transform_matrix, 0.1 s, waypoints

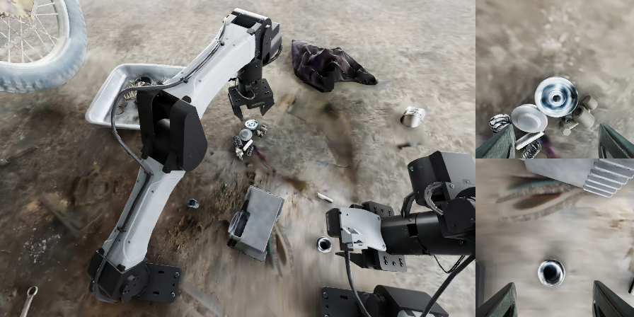R 123 -172 110, 0 50 -87, 100 3 2, 53. L 444 31 66, -2 -3 -100, 38 -93 2, 61. Camera 52 -2 562, 44 10 -89, 11 -99 -5
right matrix: -0.038 0.999 -0.004 0.123 0.865 0.035 0.501 -0.172 0.501 0.015 -0.865 0.110; gripper: 0.053
left matrix: 0.926 0.377 -0.019 0.444 0.376 -0.926 -0.026 0.031 -0.027 0.017 -0.999 0.066; gripper: 0.061

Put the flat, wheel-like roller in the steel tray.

right matrix: -0.037 0.999 -0.010 0.123 0.865 0.037 0.501 -0.171 0.501 0.010 -0.865 0.111; gripper: 0.054
left matrix: 0.916 0.400 0.042 0.451 0.401 -0.916 -0.018 0.029 0.031 0.033 -0.999 0.074; gripper: 0.062
